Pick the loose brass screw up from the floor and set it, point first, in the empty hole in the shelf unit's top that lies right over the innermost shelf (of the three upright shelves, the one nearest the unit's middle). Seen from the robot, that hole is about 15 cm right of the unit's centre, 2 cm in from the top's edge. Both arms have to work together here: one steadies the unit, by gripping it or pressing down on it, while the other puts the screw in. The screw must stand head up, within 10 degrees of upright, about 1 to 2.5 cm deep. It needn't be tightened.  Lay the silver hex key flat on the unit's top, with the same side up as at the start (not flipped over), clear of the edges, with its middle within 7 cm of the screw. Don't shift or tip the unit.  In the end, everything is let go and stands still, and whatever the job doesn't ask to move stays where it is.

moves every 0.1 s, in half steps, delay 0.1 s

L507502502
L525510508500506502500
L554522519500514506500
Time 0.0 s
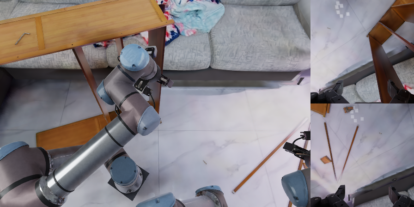C560 R638679300524588540415499553087 L509674379528587540417501555087

L592540530499524511500
L630560539500534515500
L669584546499544519500
L703610545499554521500
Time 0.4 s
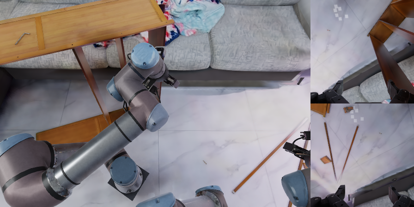C560 R638679300524588540415499553087 L519679383528589537422498562087

L735640539498562525500
L689616528499550519500
L704642516499556521500
L719670502500562523500
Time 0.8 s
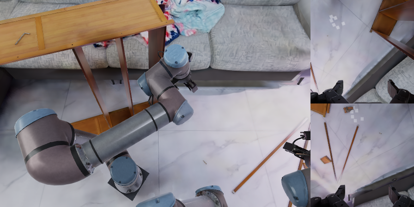C560 R638679300524588540415499553087 L543693388527591530438492578087

L677642498499550519500
L700678482500560523500
L711716463500568525500
L671678465499556519500
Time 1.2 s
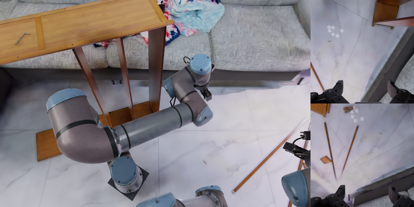C560 R638679300524588540415499553087 L567712388525594524459488590087

L684720443499564521500
L631666454500548515500
L646710432499558519500
L605662444500544515500
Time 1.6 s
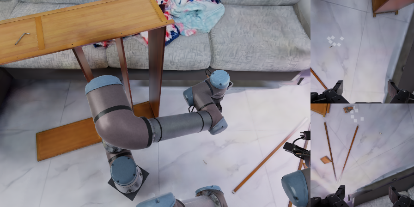C560 R638679300524588540415499553087 L588736382522596518483486598087

L620712420499556519500
L622758395499566521500
L599716409498556517500
L591754386499564519500
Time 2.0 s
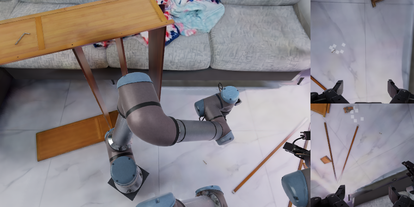C560 R638679300524588540415499553087 L602761374518598513507486599087

L561688414497546513500
L553724394498554517500
L541754376498562517500
L529710396498552515500
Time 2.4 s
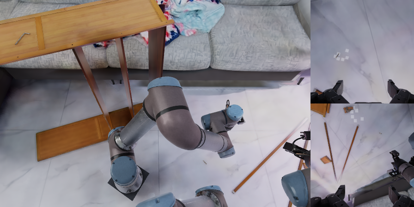C560 R638679300524588540415499553087 L611787362513599508530488595087

L513732383498556515500
L496740377498558517500
L492690403497546513500
L478698398497548513500
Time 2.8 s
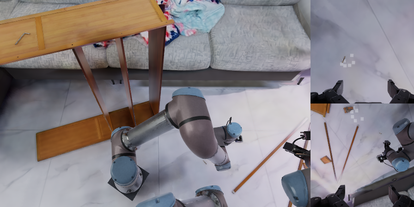C560 R638679300524588540415499553087 L613815348508600505552492585087

L467692401497548513500
L456692402497548513500
L450678410497546513500
L452650424497540511500
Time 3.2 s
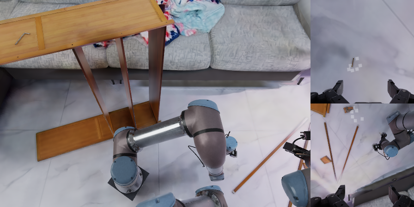C560 R638679300524588540415499553087 L610836337503600503567496574087

L461610444498530509500
L474570463499518504500
L486540479499510502500
L493520489
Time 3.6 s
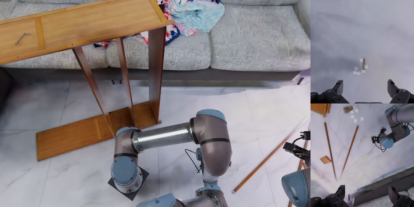C560 R638679300524588540415499553087 L605853329499600501578500563087

L497510495
L499506496
L501504498
hold
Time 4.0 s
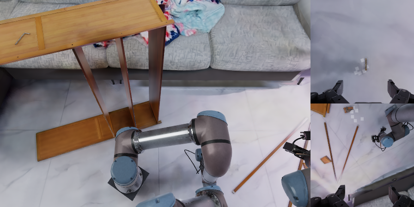C560 R638679300524588540415499553087 L604855328499600501579500562087

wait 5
L496526509
L490580527
L485608537500498500500
L486596535
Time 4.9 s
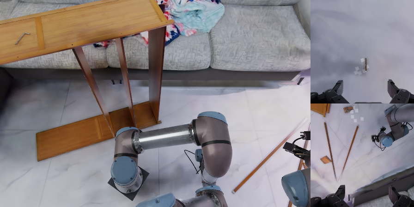C560 R638679300524588540415499553087 L604859328499600501579500561087

L488568524
L491540515
L494520508
L497508505
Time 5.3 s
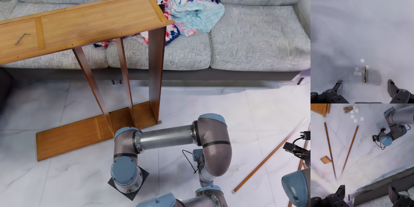C560 R638679300524588540415499553087 L603868331499600501578500562087

L499504504
hold
hold
hold
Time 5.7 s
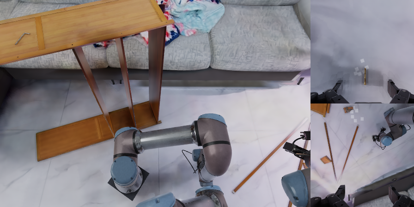C560 R638679300524588540415499553087 L602869332499600501578500562087

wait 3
L500498498500500500460
L500498500500500500460
L500498500500500500460
L498498500
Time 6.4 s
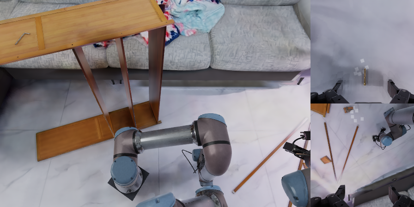C560 R638679300524588540415499553087 L602869332499600501578500562087

L500498500502500500460
L500498500502500500460
L502500500502500500470
L501500498500500500470
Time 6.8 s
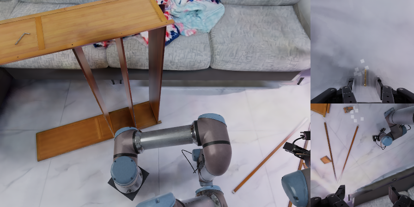C560 R638679300524588540415499553087 L602869332498600501578500562042

L502502500500500500480
L502502500500500500493
L502504500
L500504500
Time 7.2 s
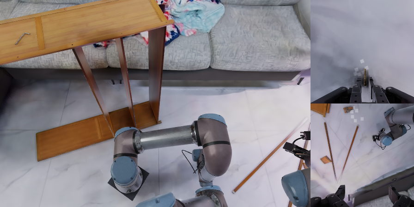C560 R638679300524588540415499553087 L602869332499600502578500562017

L498506500
L496506501
L496508501
L496508499
L496508501
L500500500
hold
L498498500
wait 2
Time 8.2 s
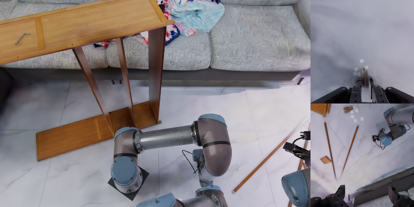C560 R638679300524588540415499553087 L603869332499600502578500562017

hold
L496500499
L494500500
L496500499
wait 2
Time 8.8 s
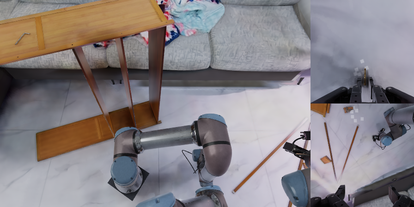C560 R638679300524588540415499553087 L602869332498600502578500562017

hold
hold
L500500500500500500482
L500500500500500500482
L500500500500500500482
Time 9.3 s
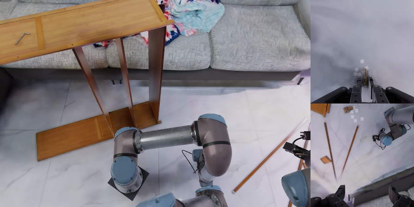C560 R638679300524588540415499553087 L602869332498600502578500562017

hold
L500500500500500500494
hold
hold
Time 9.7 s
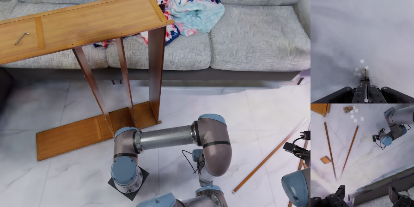C560 R638679300524588540415499553087 L602869332498600502578500562004

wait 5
R493492506500498500460 L500496500
R486484512502496500460 L500490500
R480476518502494500460 L500484500
R474470521504492499490 L500482500
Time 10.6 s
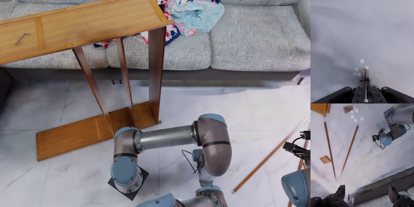C560 R637678300524588541415499552087 L602869332499600502578500562004

R473468523504490499460 L500480500
R471466524504490501460 L500478500
R471466524504490501460 L498478500
R474470521504492501460 L498480500
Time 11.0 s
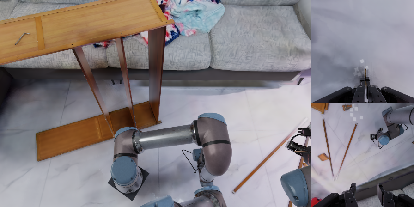C560 R634674303523587543413498549042 L602866332499600502578500562004

R456448538506486500463 L482444511497492495496
R437426553508480500478 L465406523494486491496
R419404570512474499490 L449370534490480486496
R405388580514470498492 L436346541490476484496
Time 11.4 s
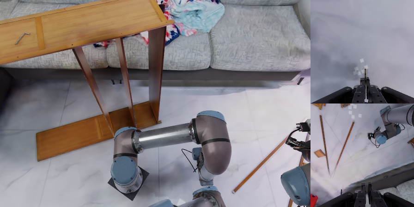C560 R629669307520586546410497544004 L601860333500600501577500564004

R424412565510476499500 L446376532491482488496
R420408566512474499500 L441370534492482485496
R416404569512472499500 L437364535492480485496
R408394575512470499500 L429350537492480484496
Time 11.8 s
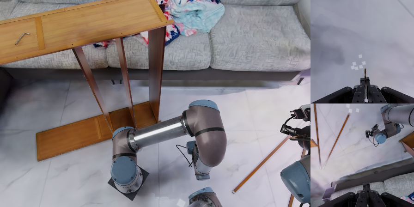C560 R619657315515584552406496534000 L594844337506600497571498570004

R401384583514468498500 L423338538491478482496
R421408563510474499500 L440374530495482487496
R420406566510474499500 L438370530494482485496
R416404569512474499500 L436366531496482484496
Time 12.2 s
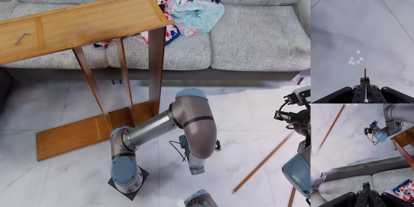C560 R609644324509581558402495522000 L586826341513599495565496576004

R408394575512470499500 L428352535496480483496
R399384582514468498500 L423338536495478481496
R421410563510474499500 L437374528496482484496
R420406566510474499500 L435372529496482483496
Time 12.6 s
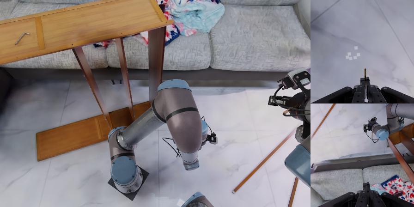C560 R598632333502578563401495510000 L578808345521598494558493581004

R416404569512474499500 L432368532496480483496
R408394575512470499500 L426352535495478479496
R399384582514468498500 L419340539496476476496
R421410563512476499500 L436376531496480483496
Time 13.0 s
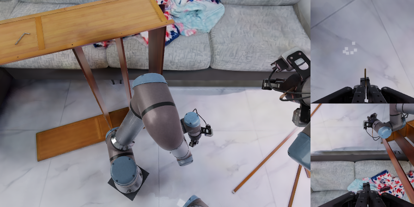C560 R590622340496575566400495500000 L571794348528596494552490585004

R443438545508482500500 L454416520497486488496
R467464525504490499500 L472454511498492492496
R483482513 L485478506
R491490506 L492490502
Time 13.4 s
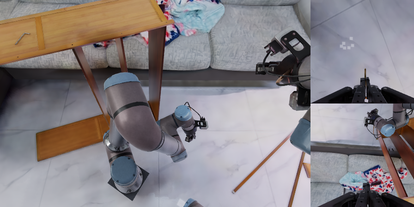C560 R581612347490572568401496490000 L564780352535593495544488589004

R497496503 L496496501
hold
hold
hold
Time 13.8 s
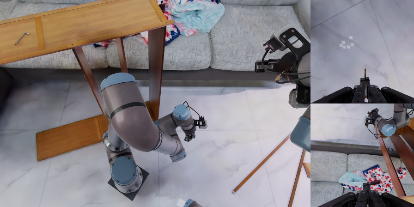C560 R580611348489572568401496489000 L563778352536593495543488589004

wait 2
L480460511499494494496
L460418521498486486496
L439376528496480478496
L426350533496476474496
L418336533495474470496
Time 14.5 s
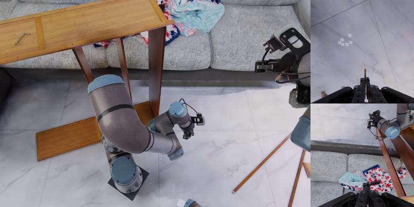C560 R580611348490572568401496489000 L560770354541591496539487591004

L434372525496480476496
L432370526498478476496
L430366524497478474496
L422352526498474469496
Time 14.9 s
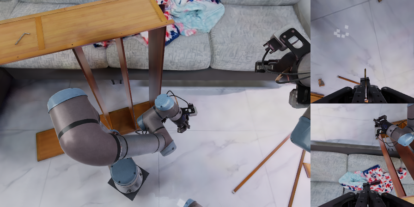C560 R580611348490572568401496489000 L551753358551586499528484595004

L416338526500472467496
L433374519500478475496
L430370518502478475496
L426364519501476473496
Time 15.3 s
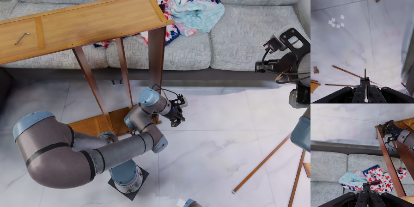C560 R580611348490572568401496489000 L543737361560580504517482597004

L419350521503474470496
L410338521504470468496
L429374514504476474496
L427370514506476474496
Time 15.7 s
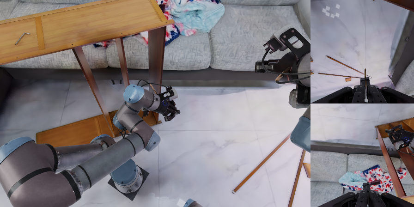C560 R580611348489572568401496489000 L533719363569571512503480598004

L423366513506474474496
L415352515507470471496
L407338515507466469496
L426374511506474476496
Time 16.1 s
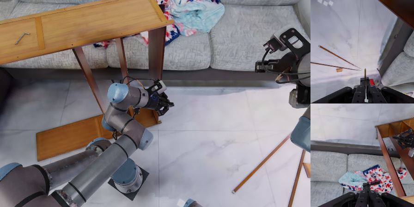C560 R580611348490572568401496489000 L524702365575563522490478597004

L424370509506472476496
L422364510506472474496
L414350510505468472496
L406338512505466470496
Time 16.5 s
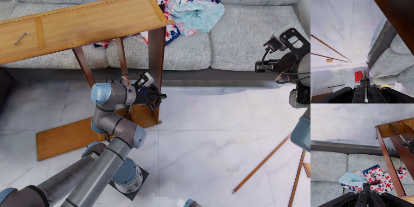C560 R580611348489572568401496489000 L515686367578554533475478594004

L425372507504474476496
L423370507504472476496
L421364506504472476496
L413350506506468474496
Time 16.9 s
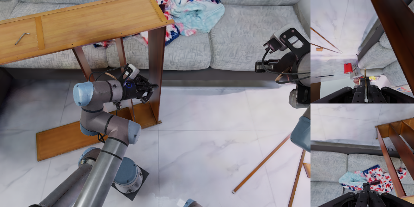C560 R580611348489572568401496489000 L505669368578544544461480590004

L404338506505464472496
L424374503505472478496
L422372503505472478496
L417370507505468480496
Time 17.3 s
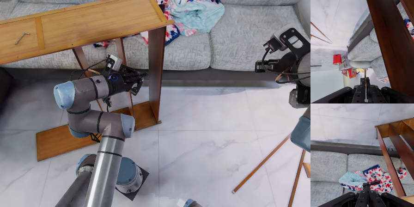C560 R580611348489572568401496489000 L494651369576535555448483583004

L407356509505464478496
L394348515507458478496
L416382511506466482496
L411380515506464482496
